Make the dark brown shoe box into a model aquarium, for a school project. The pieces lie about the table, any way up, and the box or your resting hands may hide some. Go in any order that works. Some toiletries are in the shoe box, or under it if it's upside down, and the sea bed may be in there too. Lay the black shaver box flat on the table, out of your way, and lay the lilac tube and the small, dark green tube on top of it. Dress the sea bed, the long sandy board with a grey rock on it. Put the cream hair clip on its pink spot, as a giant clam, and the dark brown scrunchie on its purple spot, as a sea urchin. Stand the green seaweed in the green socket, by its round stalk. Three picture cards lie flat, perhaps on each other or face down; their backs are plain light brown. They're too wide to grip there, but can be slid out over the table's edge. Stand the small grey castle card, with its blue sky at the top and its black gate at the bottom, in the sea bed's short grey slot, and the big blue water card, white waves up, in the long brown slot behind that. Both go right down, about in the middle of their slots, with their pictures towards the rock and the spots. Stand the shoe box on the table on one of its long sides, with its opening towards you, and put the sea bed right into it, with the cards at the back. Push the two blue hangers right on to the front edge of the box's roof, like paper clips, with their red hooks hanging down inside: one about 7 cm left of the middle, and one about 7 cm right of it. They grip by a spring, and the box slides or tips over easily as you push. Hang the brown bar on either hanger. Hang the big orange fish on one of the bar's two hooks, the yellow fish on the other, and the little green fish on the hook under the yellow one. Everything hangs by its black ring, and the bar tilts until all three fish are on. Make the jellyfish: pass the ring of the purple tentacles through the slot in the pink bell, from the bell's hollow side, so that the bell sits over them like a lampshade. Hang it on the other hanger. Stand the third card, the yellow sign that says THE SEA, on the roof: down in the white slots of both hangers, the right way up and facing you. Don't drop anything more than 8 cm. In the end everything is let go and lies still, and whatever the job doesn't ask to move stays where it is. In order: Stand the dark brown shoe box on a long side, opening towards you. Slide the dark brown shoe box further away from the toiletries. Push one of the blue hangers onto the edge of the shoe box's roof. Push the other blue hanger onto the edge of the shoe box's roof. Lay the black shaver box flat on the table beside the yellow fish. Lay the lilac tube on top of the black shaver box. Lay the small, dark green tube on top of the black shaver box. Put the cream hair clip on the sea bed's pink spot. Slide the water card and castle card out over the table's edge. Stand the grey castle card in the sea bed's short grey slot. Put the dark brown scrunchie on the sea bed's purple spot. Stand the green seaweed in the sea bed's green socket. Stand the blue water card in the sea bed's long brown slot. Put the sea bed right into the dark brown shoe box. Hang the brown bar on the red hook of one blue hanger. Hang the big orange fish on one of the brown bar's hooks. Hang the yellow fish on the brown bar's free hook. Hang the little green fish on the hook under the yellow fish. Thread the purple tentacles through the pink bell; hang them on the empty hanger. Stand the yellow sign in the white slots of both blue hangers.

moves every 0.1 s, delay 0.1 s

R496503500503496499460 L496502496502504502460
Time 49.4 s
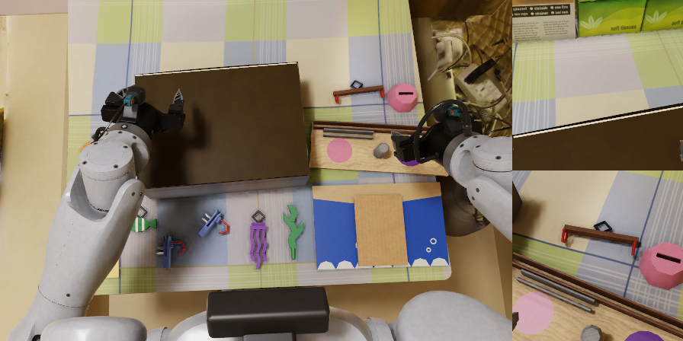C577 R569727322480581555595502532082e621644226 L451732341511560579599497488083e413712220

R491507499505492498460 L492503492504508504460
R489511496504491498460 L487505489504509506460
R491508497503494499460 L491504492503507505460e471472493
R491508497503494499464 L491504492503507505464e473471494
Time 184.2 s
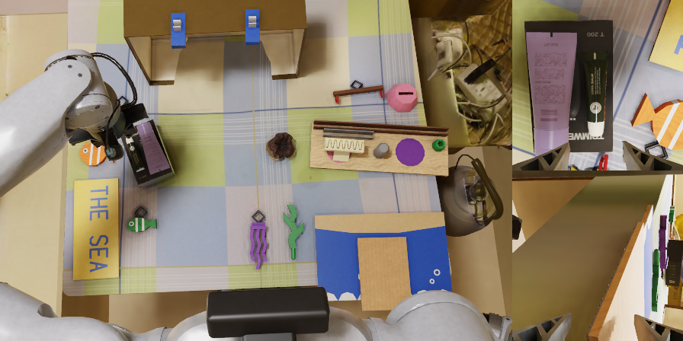C577 R572779241411531533471405511026e610684205 L432743321500600500407500463026e389659258

R497488501500500500486e509484504
R497479501500500500494e514474506
R496475498
R496476498
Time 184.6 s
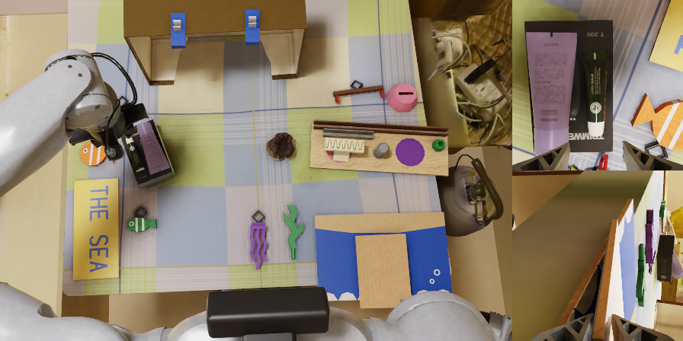C577 R571773242411531534471405511008e613678206 L432743321500600500407500463026e389659258

R498485497500499500492
R499495496500499500492
hold
hold
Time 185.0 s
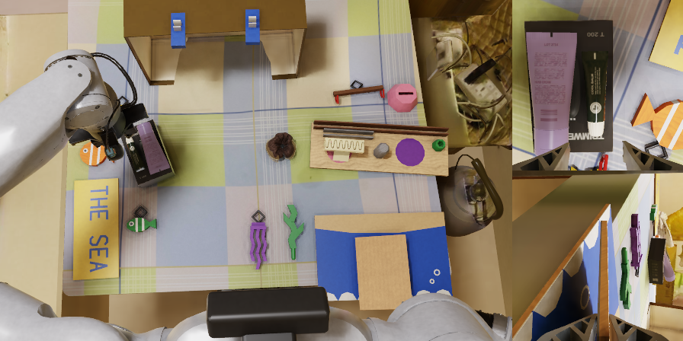C577 R570768241411531533471405511005e616671208 L432743321500600500407500463026e389659258

hold
R501478500
R501455500
R498469493497498500496
R495491488496497501496
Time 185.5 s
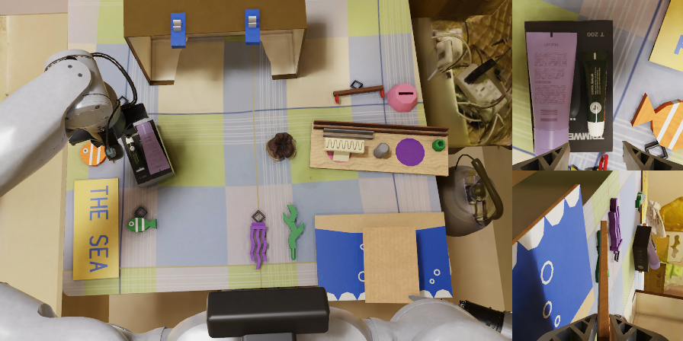C577 R571758244412530536471405509005e619662213 L432743321500600500407500463026e389659258

R499499494
hold
hold
hold
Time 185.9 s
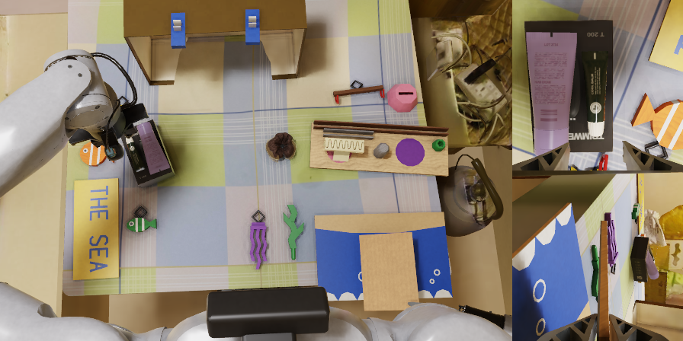C577 R570757242411530533472405511005e620659216 L432743321500600500407500463026e389659258

R501500503e501499502
R500500510501502499496e501499504
R501500521503503498496e501499506
R500499530505505499496e502500509
R501498540506507498496e502501511
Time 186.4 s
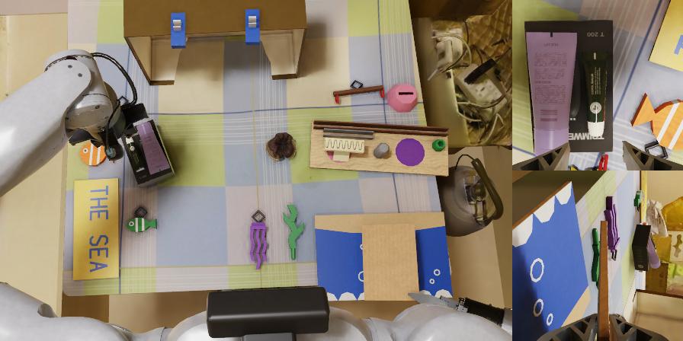C577 R571757248413531538470405509005e621659218 L432743321500600500407500463026e389659258

R501497548506508498496e502500513
R502495555507510498496e502501516
R504493560508512498496e502500518
R504491564507513498496e502499520
